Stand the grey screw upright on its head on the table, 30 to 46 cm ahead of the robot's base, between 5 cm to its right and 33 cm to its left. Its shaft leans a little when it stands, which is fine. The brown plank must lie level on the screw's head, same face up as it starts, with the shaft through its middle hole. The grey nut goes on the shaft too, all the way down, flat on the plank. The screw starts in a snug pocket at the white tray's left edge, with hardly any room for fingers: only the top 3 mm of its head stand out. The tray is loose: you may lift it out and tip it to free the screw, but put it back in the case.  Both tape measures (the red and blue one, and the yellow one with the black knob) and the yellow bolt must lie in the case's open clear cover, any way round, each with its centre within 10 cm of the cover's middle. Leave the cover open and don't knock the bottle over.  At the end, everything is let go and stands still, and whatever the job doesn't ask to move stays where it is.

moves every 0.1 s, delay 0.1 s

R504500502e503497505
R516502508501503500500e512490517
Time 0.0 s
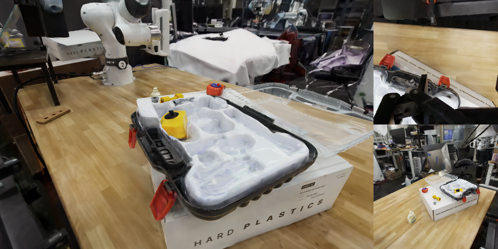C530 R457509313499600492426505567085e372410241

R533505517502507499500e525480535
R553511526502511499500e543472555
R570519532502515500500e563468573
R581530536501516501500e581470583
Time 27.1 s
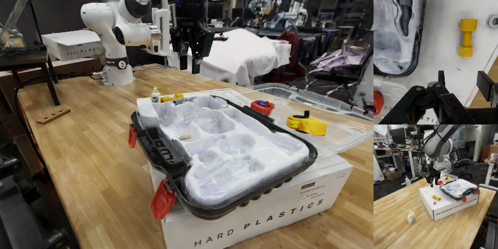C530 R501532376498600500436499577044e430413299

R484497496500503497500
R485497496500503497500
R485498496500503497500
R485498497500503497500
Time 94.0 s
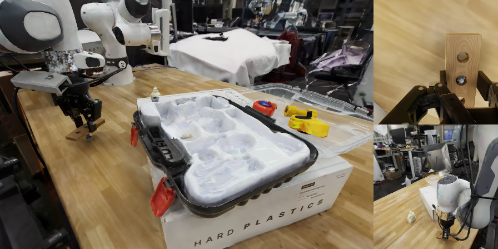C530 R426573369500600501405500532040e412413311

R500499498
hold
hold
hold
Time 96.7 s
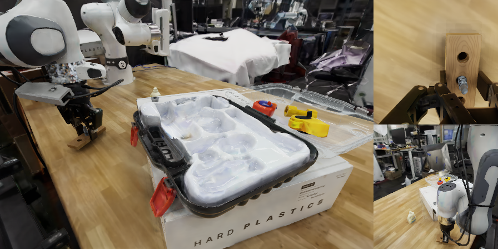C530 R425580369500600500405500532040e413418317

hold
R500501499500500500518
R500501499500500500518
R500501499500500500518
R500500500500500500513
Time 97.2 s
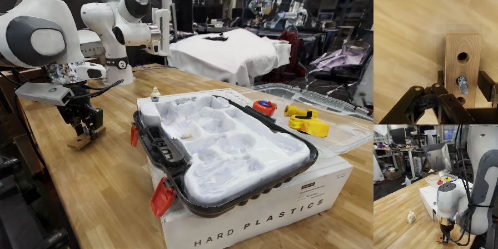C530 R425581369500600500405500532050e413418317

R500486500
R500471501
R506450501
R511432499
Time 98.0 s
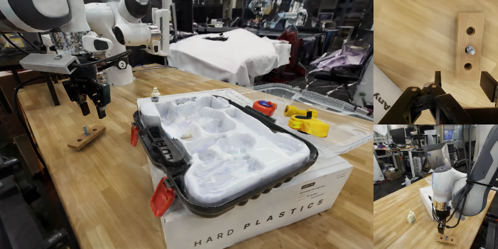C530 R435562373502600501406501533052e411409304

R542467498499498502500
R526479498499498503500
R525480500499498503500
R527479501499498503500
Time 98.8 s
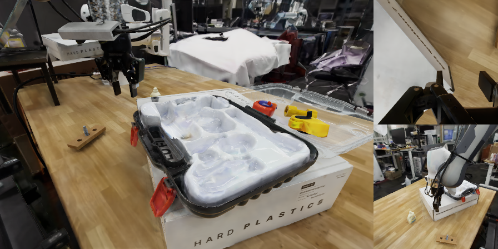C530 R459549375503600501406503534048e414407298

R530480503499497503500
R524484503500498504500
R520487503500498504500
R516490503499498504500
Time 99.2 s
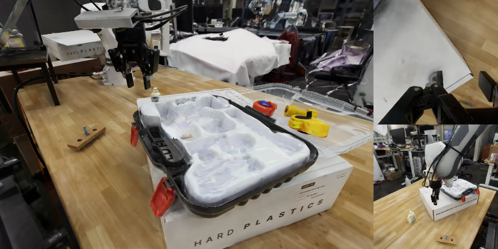C530 R468543377503600501406503534048e416407297

R514491502499497504500
R512491502499497504500
R510492502500497504500
R506493501500498504500
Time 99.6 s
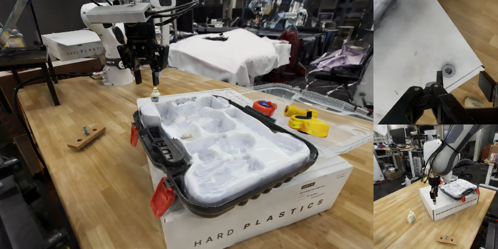C530 R474542378503600500406503534048e417408298

R504493501500498504500
R503493500500498504500
R504492500500497504500
R504492500500497504500
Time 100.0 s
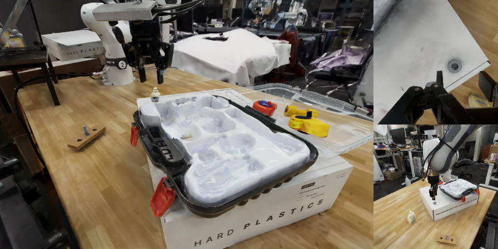C530 R476541378503600500406503534048e418408299

R502493500500498504500
R499495500500498504500
R497496500500498504500
R496496499500498504500
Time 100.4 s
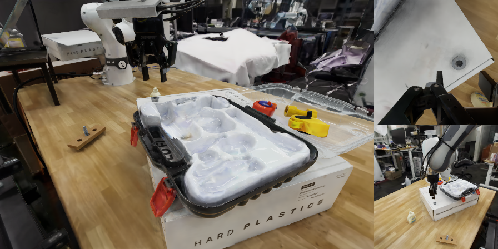C530 R478540379503600500406503534048e419409299

R495496499500498504500
R495496499500498504500
R497496499500498503500
R498496499
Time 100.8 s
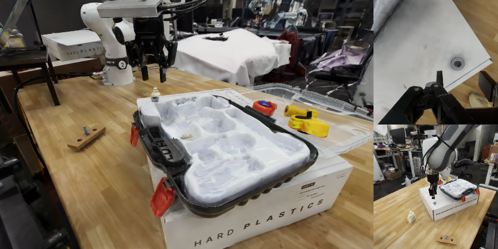C530 R478539378501600500406501533048e419409299

R498497499
R497498500
R497499500
R498499500
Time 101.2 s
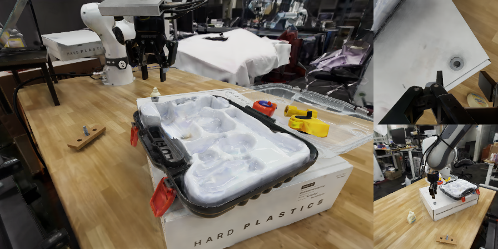C530 R478539378500600500405500532048e419409299

R499499499
R500499498
R500499498
R499499499
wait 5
R499511500
R500521503
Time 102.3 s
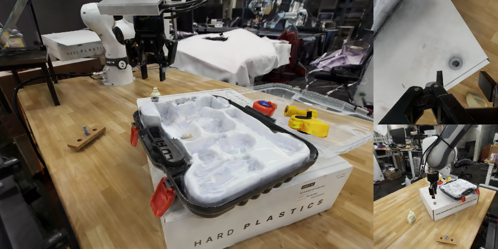C530 R477539379500600500405500532048e419409299

R501521504
R503526507
R504528509
R505529509
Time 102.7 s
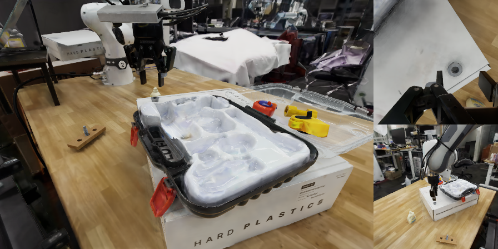C530 R476543378499600499405500532048e420410300

R505523509
R505520508
R504517508
R504516508
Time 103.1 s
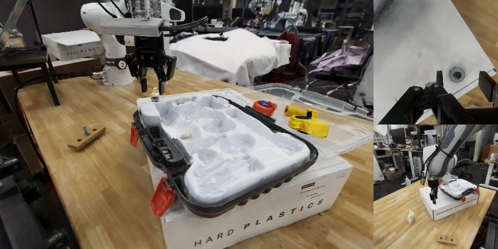C530 R476548378499600498405499532048e422411303

R504517508
R504514507
R504514506
R503514505
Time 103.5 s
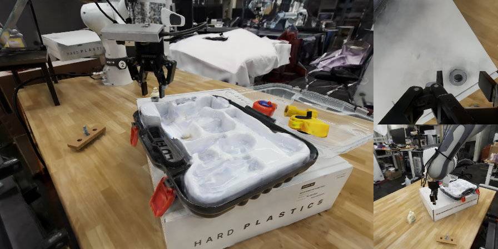C530 R476551378499600498405499532048e422412305

R503514504
R502512504
R503510505
R503508506
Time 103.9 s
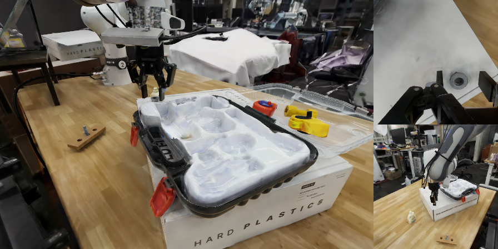C530 R476553378499600498405499532048e423413305

R503507506
R503507506
R503507506
R503507505
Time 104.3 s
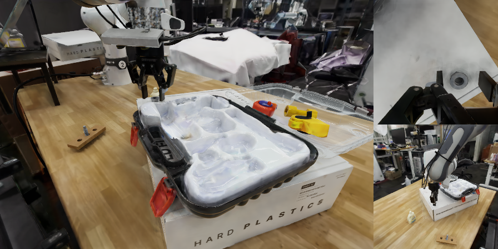C530 R476553378499600499405500532048e423413306

R502505503
R502503502
R502500502
R502498502
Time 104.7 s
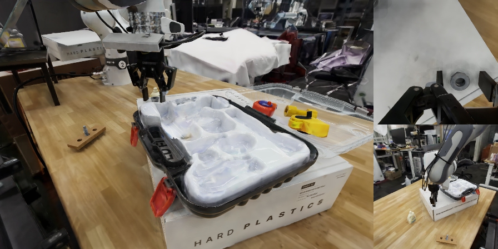C530 R476555379500600500405500532048e424414307

R502498501
R502498501
hold
hold
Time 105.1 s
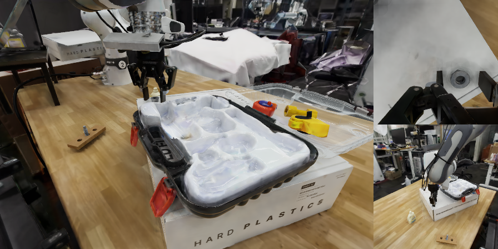C530 R477555379500600500405500532048e424414307

hold
hold
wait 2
R499500499500500500460
R499500499500500500460
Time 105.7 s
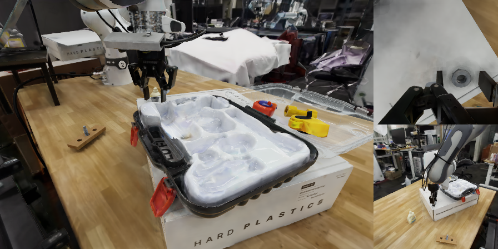C530 R477554379500600500405500532047e424414307

R499500499500500500460
R499500499500500500464
R499500499500500500473
R499500498500500500476
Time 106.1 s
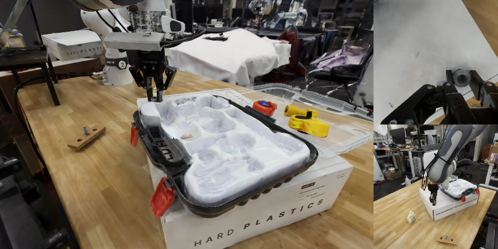C530 R477554379500600500405500532024e423414307

R495489498500500500476
R491479497500500500476
R477476495498505499490
R464476493497511498490
R461481491497513497490
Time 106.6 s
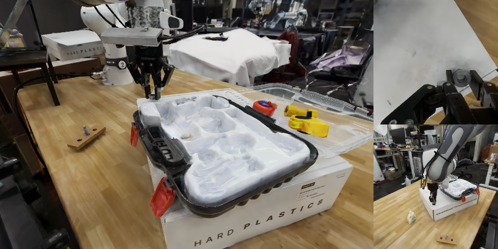C530 R474552380500600499406500533024e422413306

R456489487496514496490
R455495484496515496490
R455499483496515496490
R454502484496515496490
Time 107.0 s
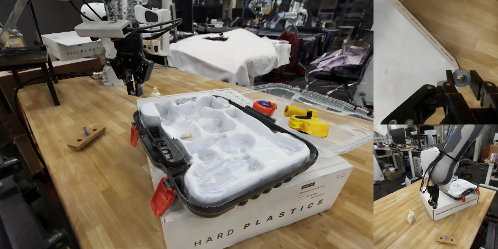C530 R461550379501600496411503545024e416410303

R454504485496516496490
R456505486496516496490
R456506486496516496490
R458506487496515496490
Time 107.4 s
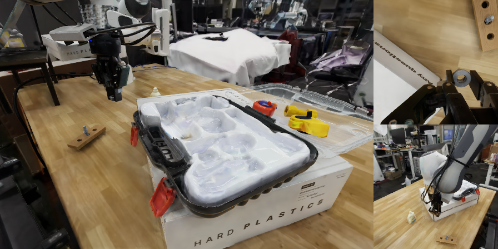C530 R447553376501600491418506557024e412408302

R462506488496514496490
R472503490497511496490
R478501491498509496490
R482500491498508496490
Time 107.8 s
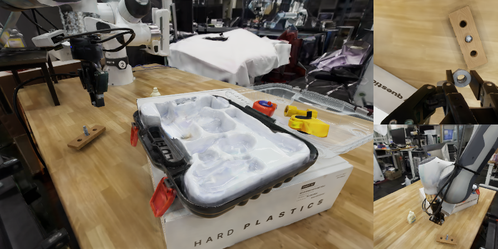C530 R436556374501599487425510566024e409408303

R483500492498507497490
R484500492499506497490
R486499493499506497490
R490499494499505497490
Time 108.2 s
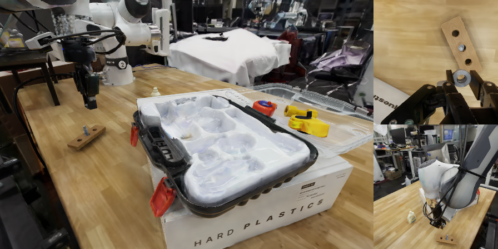C530 R431557372502599485429512570024e408408303

R491498495499504497490
R491498495499504497490
R490499494499504498490
R490499494499504498490
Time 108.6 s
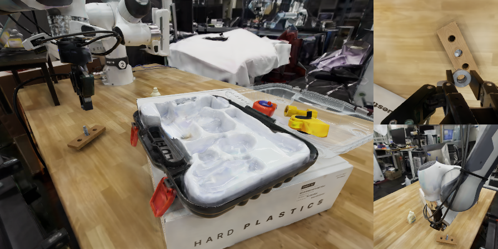C530 R429557372502599484432513572024e407408303

R493499495499503498490
R495498495500503498490
R497498496500503498490
R497498496500502498490
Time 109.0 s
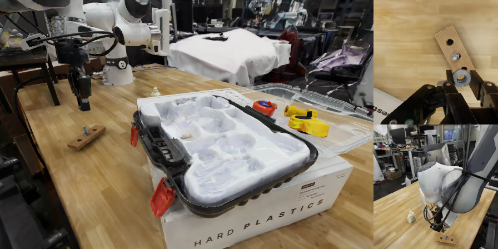C530 R427558372502599483433513573024e407408303

R497498496500502498490
R497498496
R498497497
R500497498
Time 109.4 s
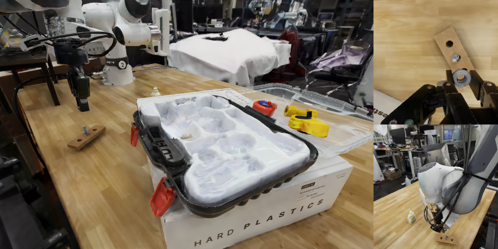C530 R426558371502598483434514573024e406408303

R501497498
R502498499
R501499499
hold
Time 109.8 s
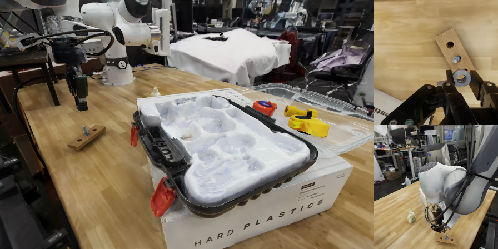C530 R426557371503598483434515574024e406408302

hold
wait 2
R500509498
R499516496
R499520495
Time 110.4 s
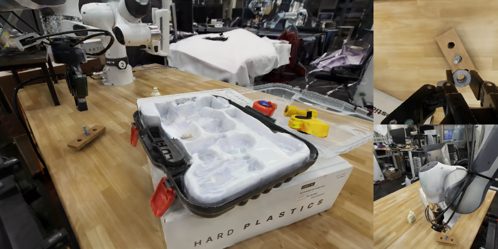C530 R426557370503598483434515574024e406408302

R500518498
R500518500
R501517501
R501517501
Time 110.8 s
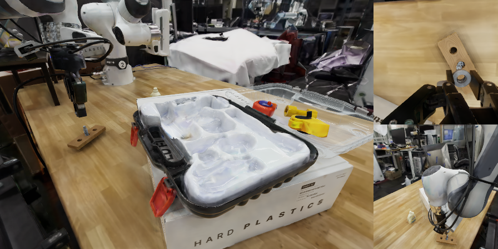C530 R426561368503598483434515574024e407408303

R502515501
R502515501
R502515502
R502514502
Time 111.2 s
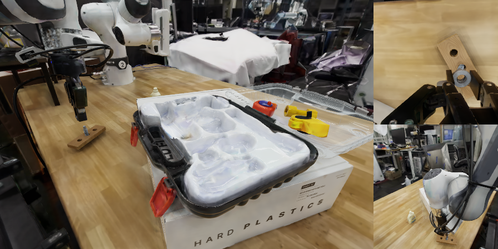C530 R425564367503598483434515574024e407410306

R503513502
R503512502
R503510502
R503508503
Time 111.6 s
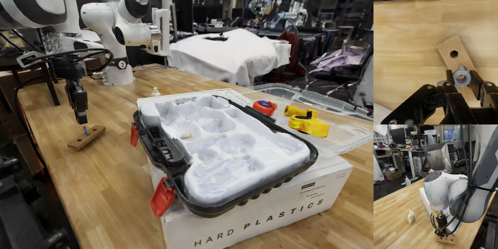C530 R425566367503598483434515574024e407410307

R503507503
R503506503
R503505503
R503504502
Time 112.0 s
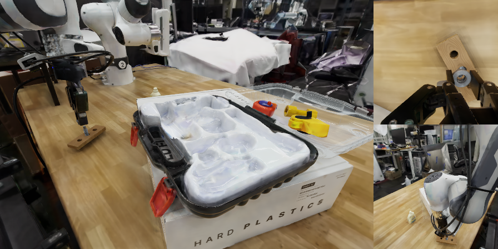C530 R425567367503599483434514574024e408411308

R502502502
R501501503
R500500503
R500499502
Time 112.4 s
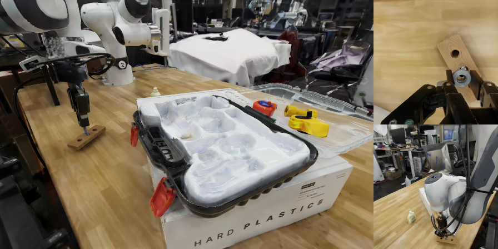C530 R426568367503599483434514574024e408411309

hold
hold
hold
hold
R499500500
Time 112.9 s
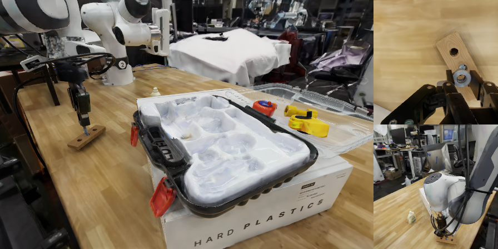C530 R426568368503599483434514574024e408411309

R499501500
R499502500
R500503500
R500503500
R500503501
R500504501
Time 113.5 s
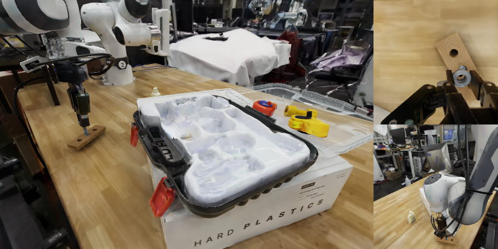C530 R426568368503599483434515574024e408412309

R500504501
R500504502
R500504502
R500504502
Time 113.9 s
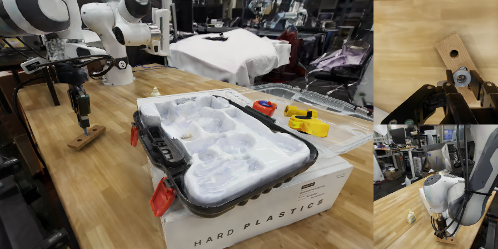C530 R426569368503598482434515574024e408412310

R499505503
R499504503
R500503502
R500502502
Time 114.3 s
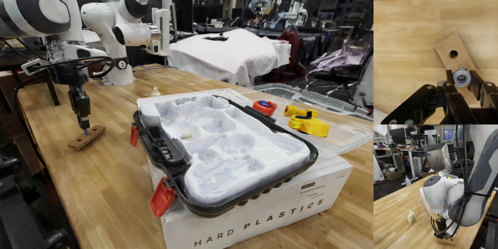C530 R426570368503598482434515574024e408413311

R500501502
hold
hold
hold
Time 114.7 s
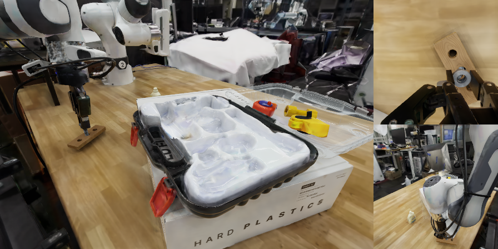C530 R426570368503598483434515574024e408413311

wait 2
R500501500
R500502500
R500503500
R500503500
R500503500
R500503501
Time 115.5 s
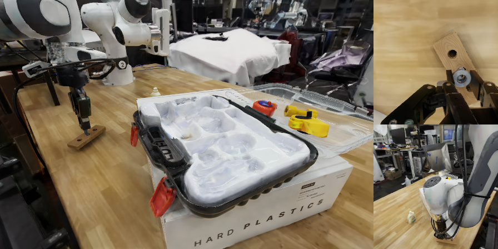C530 R426571368503599483434515574024e408413312

R500503501501500500490
R500503501503500500490
R499504500504500501490
R499505498504500501490
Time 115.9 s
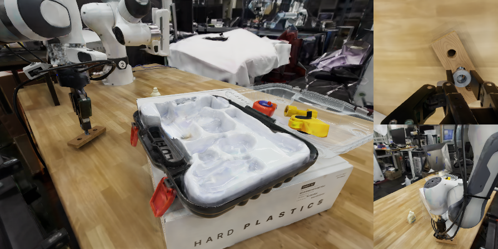C530 R426572369503599485434513574024e408414313

R499503496503500501490
R500501495
R500500495
R500499495
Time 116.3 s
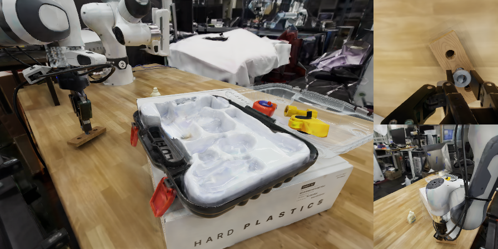C530 R425573370503599488434511574024e408414313

R500499495
R500498496
R499498497
R498497498
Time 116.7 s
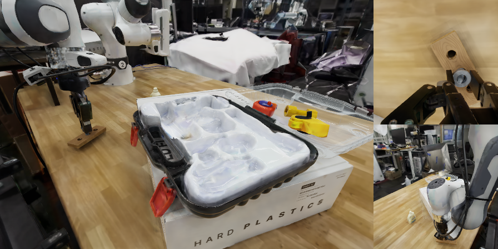C530 R426573369503599488435511575024e409414313

R498497499
R498497499
R498497500
R499498500
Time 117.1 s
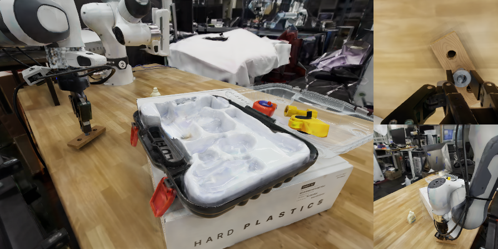C530 R426573369502599488434511575024e409414313

hold
hold
hold
hold
